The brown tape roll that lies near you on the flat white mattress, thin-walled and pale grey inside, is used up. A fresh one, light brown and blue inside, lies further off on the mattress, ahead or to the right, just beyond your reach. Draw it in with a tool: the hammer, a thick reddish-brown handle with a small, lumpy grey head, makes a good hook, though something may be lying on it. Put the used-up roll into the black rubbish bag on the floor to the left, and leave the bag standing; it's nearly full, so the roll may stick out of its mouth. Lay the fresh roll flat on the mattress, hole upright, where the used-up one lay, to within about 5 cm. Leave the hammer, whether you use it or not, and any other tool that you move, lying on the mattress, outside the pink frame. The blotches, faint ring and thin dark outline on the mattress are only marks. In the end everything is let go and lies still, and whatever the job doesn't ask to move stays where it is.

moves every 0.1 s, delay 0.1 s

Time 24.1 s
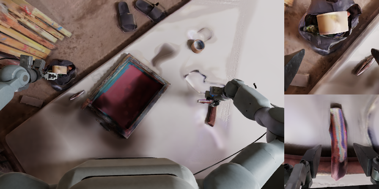C575 R634786314499600500514500599052e626640258 L391749341504593537599500490096e366631240

R500513500
R501507501
R500503501
R499500502
R498500501
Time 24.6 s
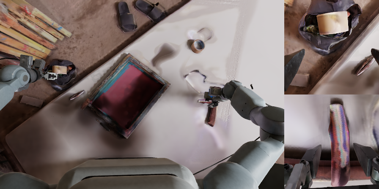C575 R635790314500600500515500599052e624644259 L391749341504593537599500490096e366631240

R498500501
R498500501
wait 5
R500500500500500500460
R500500500500500500460
R500500500500500500460
R500500500500500500470
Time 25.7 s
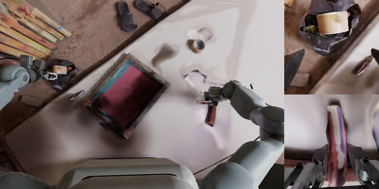C575 R635790314499600500515500599031e624644259 L391749341504593537599500490096e366631240

R500500500500500500470
R500500500500500500470
R501491500500502500490
R502482500501503501490
R506473499502508502490
R509470496502513502490
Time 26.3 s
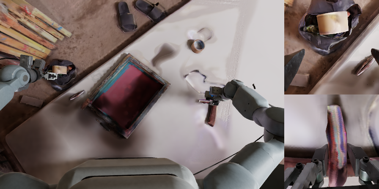C575 R635786314499600501519500598031e627641257 L391749341504593537599500490096e366631240

R512471495504518503490
R515473494505521504490
R522480490504523504490
R525487489504523504490
R530495485504523504490
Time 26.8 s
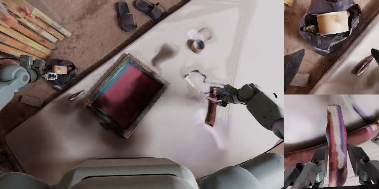C575 R642773311494599509553495585031e635632244 L391749341504593537599500490096e366631240

R535499483504524503490
R538502482504524503490
R538502482504524503490e505501480
R539502481504523503490e504502482
R538503482504524503490
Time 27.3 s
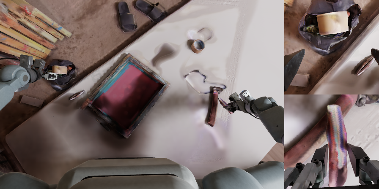C575 R657773304492597521584495553031e638631235 L391749341504593537599500490096e366631240

R535509483504524502490
R531513484504523502490
R524521486503521503490
R519527490502519503490
R513529492501513501490
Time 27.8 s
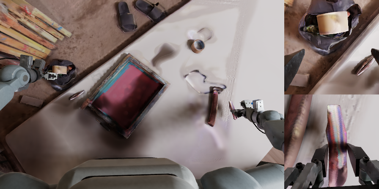C575 R670779298497595531599499513031e637636232 L391749341504593537599500490096e366631240

R512528493501509500490
R508523496501504500490
R506518497
R506508498
R505502498
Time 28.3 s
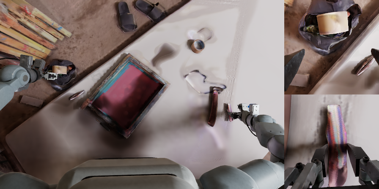C575 R672791296498594533600501503031e632648236 L391749341504593537599500490096e366631240

R504499499
R503499499
R502500499
R502500499
hold
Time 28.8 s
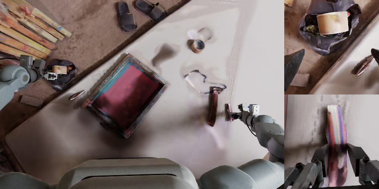C575 R673791296499594533600500503031e632648236 L391749341504593537599500490096e366631240

hold
hold
R500502500
R500505500
R500507500
R501507500
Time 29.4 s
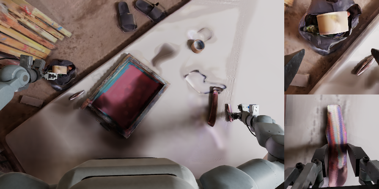C575 R673793296499594533600500503031e631650236 L391749341504593537599500490096e366631240

R501505500
R500500500
R500500500
hold
hold
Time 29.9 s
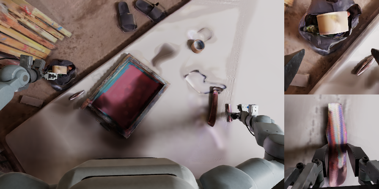C575 R673794296499594533600500503030e630652237 L391749341504593537599500490096e366631240

hold
hold
R500500500500500500519
R500500500500500500519
R500500500500500500516
R500500500500500500505
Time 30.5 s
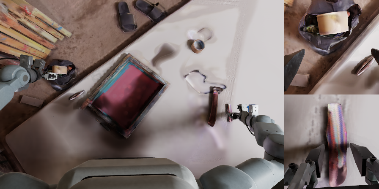C575 R673794296499594533600500503044e630651237 L391749341504593537599500490096e366631240

hold
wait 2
R500489500501500500500
R500478500
R501466501506502499500
R497460503511504499500
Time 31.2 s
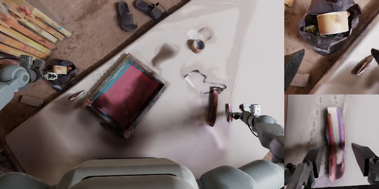C575 R674788297500594535600499502047e634645234 L391749341504593537599500490096e366631240

R485465500516506500500
R476472501520507500500
R460487500521507500511
R453496501521507500511
R446504500520507500515
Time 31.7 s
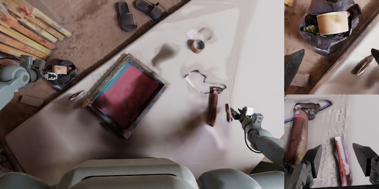C575 R666772301511575566599496488053e639633223 L391749341504593537599500490096e366631240

R447507501520507500509
R452508501517506500511e489538492
R462507499514506500507e487542470
R483502499509505500500
R500501496502503500500
